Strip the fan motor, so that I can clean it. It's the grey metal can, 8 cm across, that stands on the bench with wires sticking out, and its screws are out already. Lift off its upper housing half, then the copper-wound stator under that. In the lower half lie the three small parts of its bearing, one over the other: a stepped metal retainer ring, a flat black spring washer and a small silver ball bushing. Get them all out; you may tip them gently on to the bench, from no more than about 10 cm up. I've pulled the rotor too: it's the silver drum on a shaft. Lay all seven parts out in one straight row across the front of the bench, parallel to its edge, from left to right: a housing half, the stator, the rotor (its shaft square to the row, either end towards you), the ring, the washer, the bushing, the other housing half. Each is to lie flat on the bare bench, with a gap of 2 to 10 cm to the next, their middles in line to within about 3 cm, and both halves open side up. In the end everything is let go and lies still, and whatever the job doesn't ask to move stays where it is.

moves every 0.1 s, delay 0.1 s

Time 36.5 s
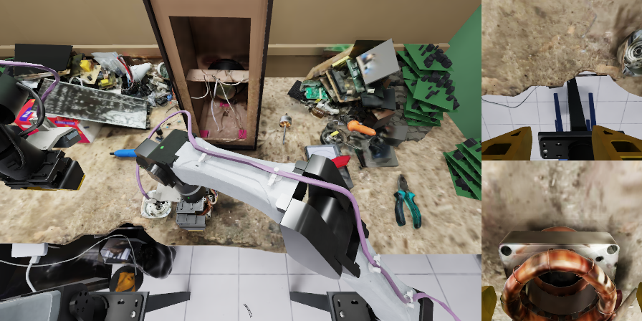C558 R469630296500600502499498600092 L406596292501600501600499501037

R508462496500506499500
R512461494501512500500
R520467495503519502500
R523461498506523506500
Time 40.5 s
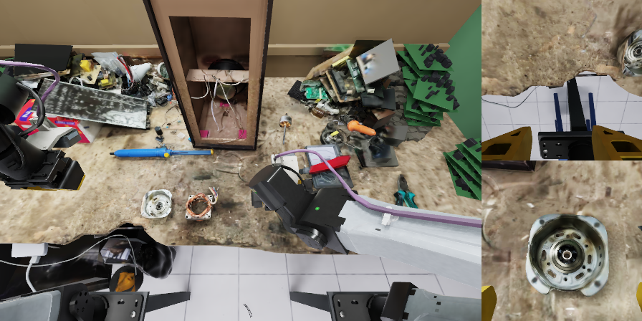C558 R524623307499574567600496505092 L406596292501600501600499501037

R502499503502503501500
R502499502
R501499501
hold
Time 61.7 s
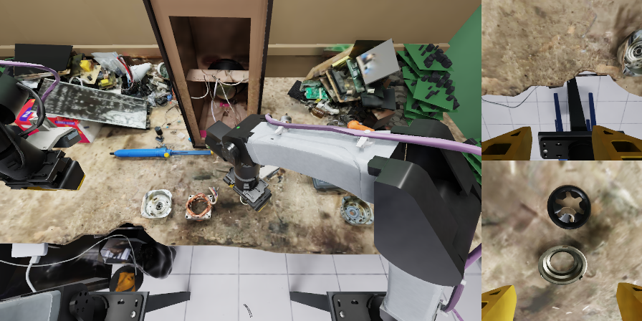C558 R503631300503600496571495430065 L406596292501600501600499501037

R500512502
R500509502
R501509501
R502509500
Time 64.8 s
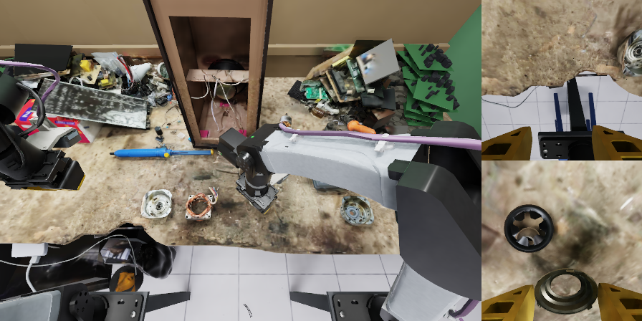C558 R511633297502600497571496429039 L406596292501600501600499501037

R528485491
R517494496502497502490
R510499500503497503490
R509501501504498503490
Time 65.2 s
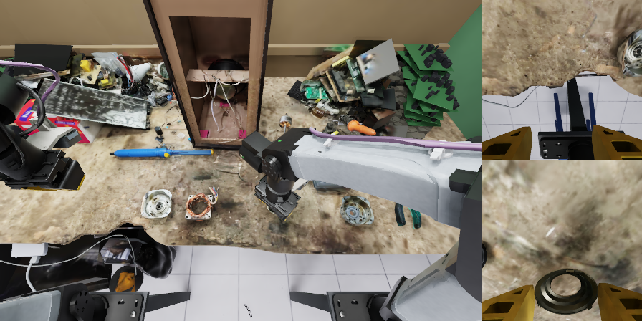C558 R522633292505600494570492430039 L406596292501600501600499501037

R505498505505499504490
R499495508506499505490
R496494510507499506490
R495495510506499505490
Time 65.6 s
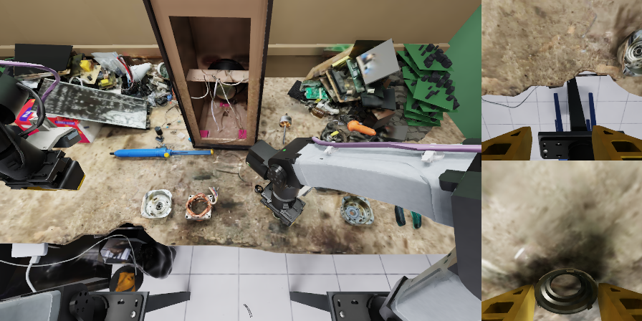C558 R526637290506600492571490430039 L406596292501600501600499501037

R495494510506499505490
R495493510505499504490
R495493510505499504490
R495493510505499504490
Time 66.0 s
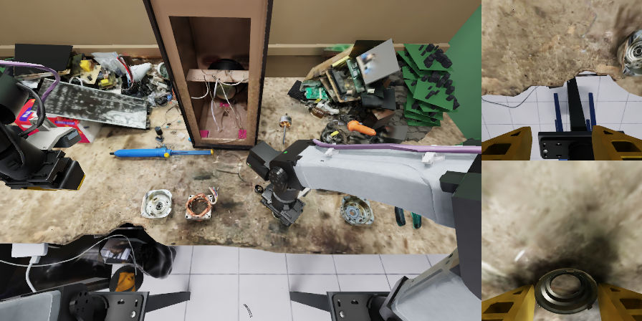C558 R526637290505600493571492430039 L406596292501600501600499501037

R495493510505499504490
R495493510505499504490
R496494509504500504490
R496495508504500504490
R496497508504500503490
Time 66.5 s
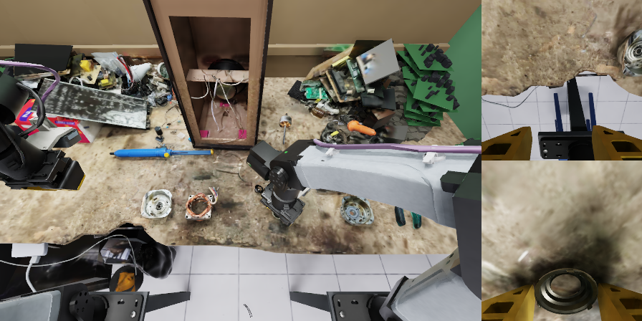C558 R525638291504600494571493430039 L406596292501600501600499501037

R496499506503500503490
R497500505503499502490
R498500504502499502522
R498500504502500502522
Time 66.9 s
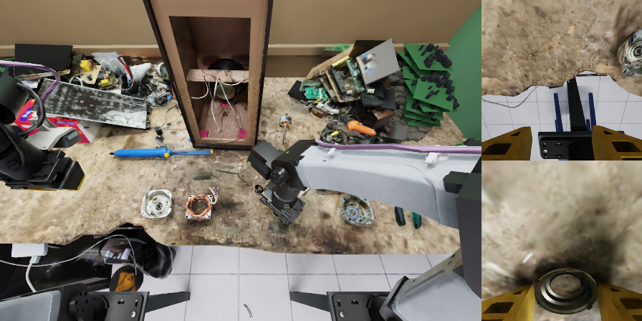C558 R525638291503600495571494430039 L406596292501600501600499501037

R498500504502500501520
R498499502
R499499502
hold
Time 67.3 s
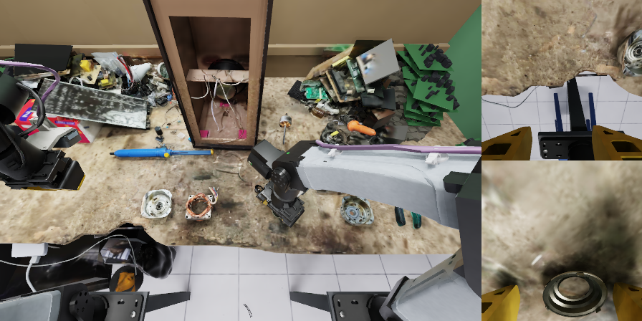C558 R524638292501600497571497430060 L406596292501600501600499501037

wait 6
R502491498
R503482497
R499469502500503500500
R492456510501507500500
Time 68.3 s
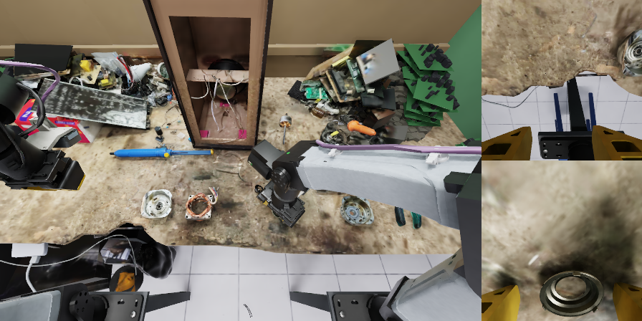C558 R525637292502600496571496430060 L406596292501600501600499501037

R482459522502510501496
R480471524501511501500
R485487520498511499500
R490501513495510496500
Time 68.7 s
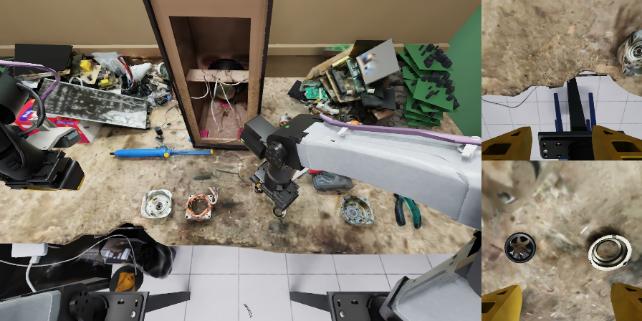C558 R518625300498600502567503426057 L406596292501600501600499501037

R494504509495509496500
R494502509497508497500
R495500509498507498500
R495500508498506498500
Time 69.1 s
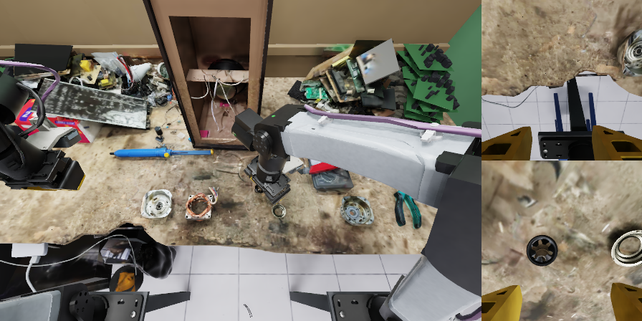C558 R514626303500600499562500422057 L406596292501600501600499501037

R496501507498506498500
R496502507498506498500
R496502507498505498500
R496502507498505498500
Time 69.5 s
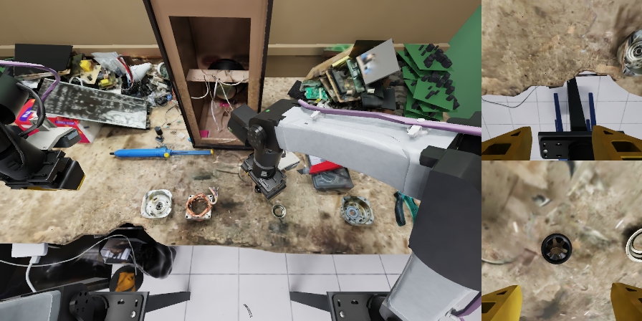C558 R512625306499600499559500419057 L406596292501600501600499501037

R498502505498504498500
R500502502498504498500
R502502500498503498500
R502503500498503498500
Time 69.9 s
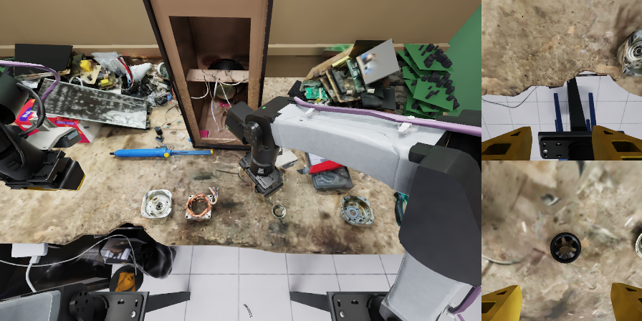C558 R511625307500600499558500418057 L406596292501600501600499501037

R502503501498502498500
R502503501498502498500
R501502501
hold
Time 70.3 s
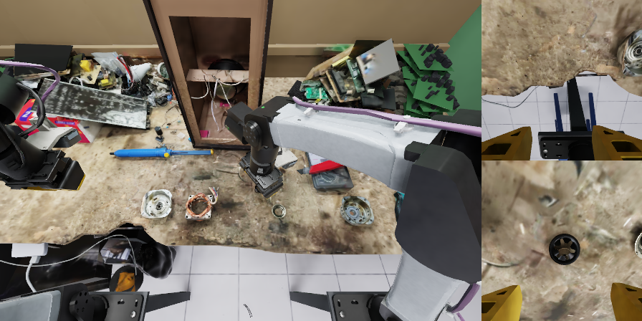C558 R511626307500600498557498418057 L406596292501600501600499501037

hold
hold
hold
hold
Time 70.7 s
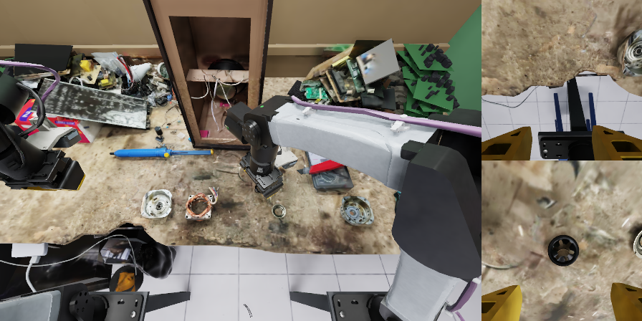C558 R511626307501600497556497417057 L406596292501600501600499501037

R501510501
R501517502
R501519501
R501522501
R500522501
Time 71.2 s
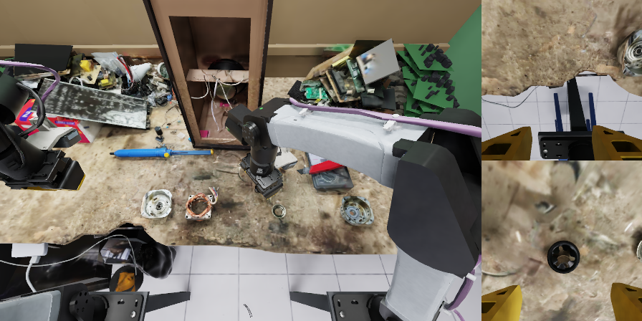C558 R512628307502600496555496417057 L406596292501600501600499501037

R500521502
R499519502
R500516501
R499512501
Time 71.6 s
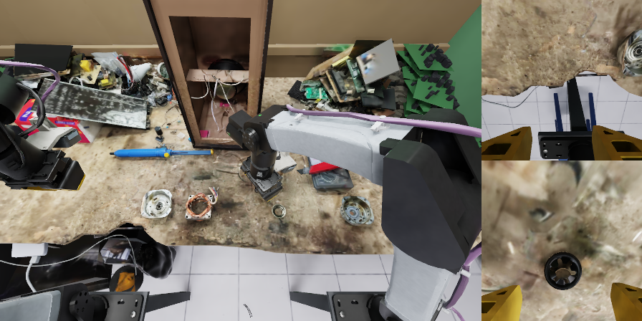C558 R512632307502600496555495417057 L406596292501600501600499501037

R500510501
R500509500
R500509500
R501509499
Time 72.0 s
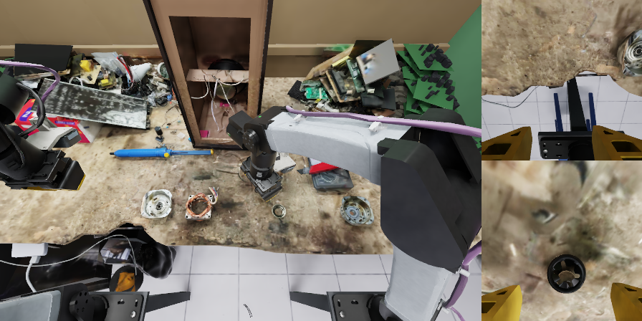C558 R512633308502600497555496417057 L406596292501600501600499501037

R501509499
R500509499
R499508501
R499508501
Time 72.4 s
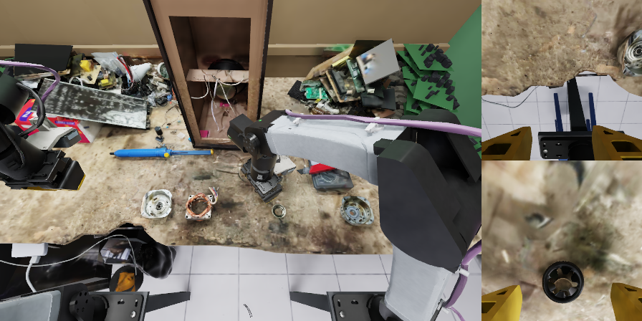C558 R512635307502600497555496417057 L406596292501600501600499501037

R499509501
R500506500
R500504500
R500501500500499501460
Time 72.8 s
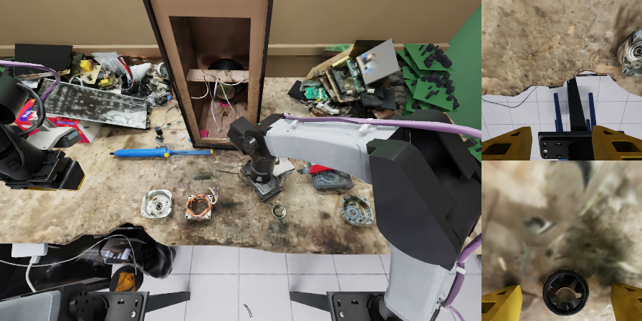C558 R512637308502600497555497417057 L406596292501600501600499501037

R500500500500499501460
R500500500500499500464
R500500499500499500472
R500500499500499500472
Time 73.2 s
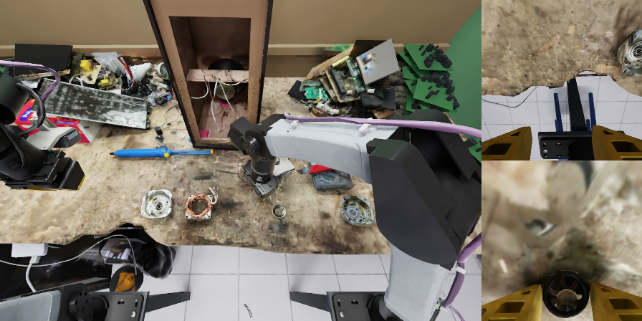C558 R512638308501600497555497416029 L406596292501600501600499501037

R500500499500499500472
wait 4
R500489499
R500479499
R512468493
R525457486500502500490
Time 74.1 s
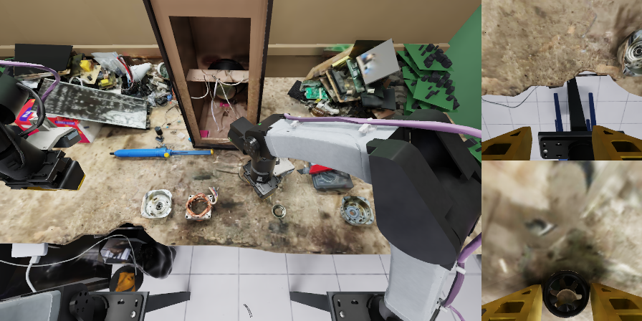C558 R512638308501600497556497417029 L406596292501600501600499501037

R536458481
R543465478501503501490
R544477477
R530485484
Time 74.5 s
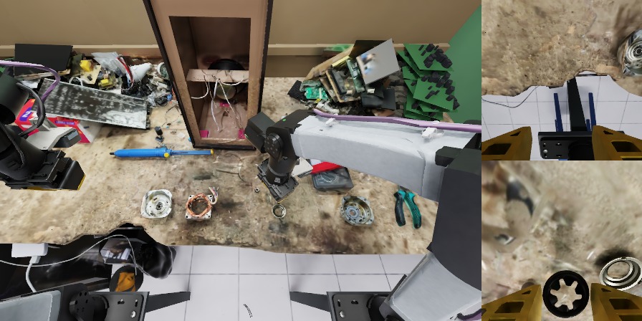C558 R521630303501600497554497416029 L406596292501600501600499501037

R527488486501501501490
R528489486
R534490483503501502490
R524487492504501503490
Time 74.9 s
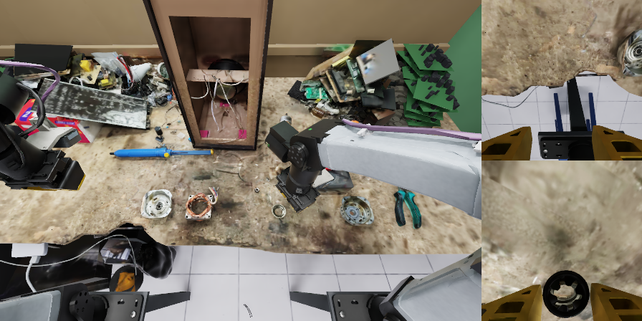C558 R535630295504600493552492415029 L406596292501600501600499501037

R514495498505500503490
R509503501505500503490
R509508500504500503490
R507504503505501503490
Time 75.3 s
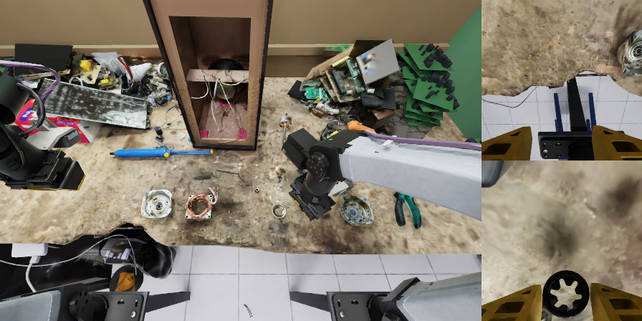C558 R542633291504600492552491415029 L406596292501600501600499501037

R500496508506500504490
R496495510507500504490
R495496510506500504490
R496499507505501503490
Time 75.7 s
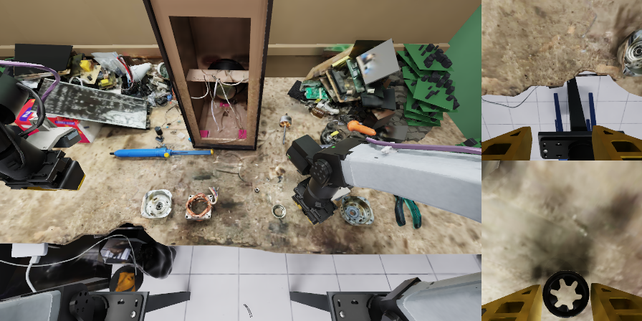C558 R544636290503600493552492415029 L406596292501600501600499501037

R497499507505501503490
R497497507504501502490
R497495507504501502490
R497494507503501502490
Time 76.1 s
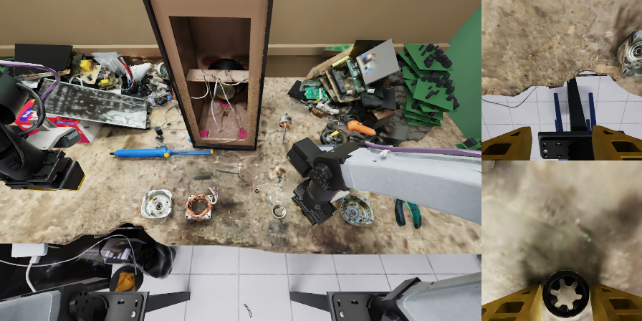C558 R544638290503600494552494415029 L406596292501600501600499501037

R497494507503501502490
R497494507503501502490
R497494507503501502490
R497495507503501502490
R497497507503501502490
R497499506503501502490
R497501504
